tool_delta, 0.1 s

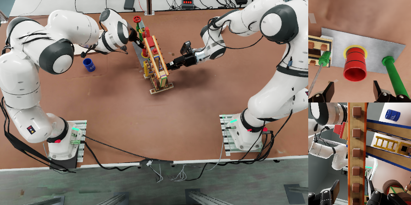R 67 840 580, -93 0 -37, -9 97 23, 56. L -92 895 809, 41 86 29, -57 0 82, 73. Camera 1030, -1 92 39, 100 1 0

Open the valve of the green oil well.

R506505509498503500484 L500500500500500500499
